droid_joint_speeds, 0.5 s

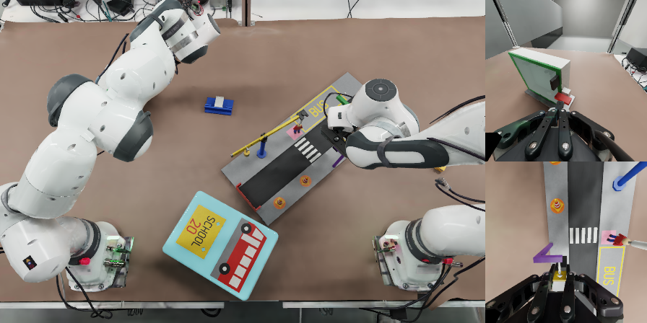R joints 0 -11 35 -159 3 151 -97, 327 -320 117, 5 -7 -100, 77 64 0, 24. L joints -52 52 31 -79 20 93 -131, 593 396 144, -13 82 -56, 99 16 0, 0. Camera -80 21 1045, 34 1 -94, 0 -100 -1

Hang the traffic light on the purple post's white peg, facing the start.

[0.01, -0.01, 0.02, 0.00, 0.01, 0.00, 0.02, 1.00, 0.00, 0.00, 0.00, 0.00, 0.00, 0.00, 0.00, 1.00]
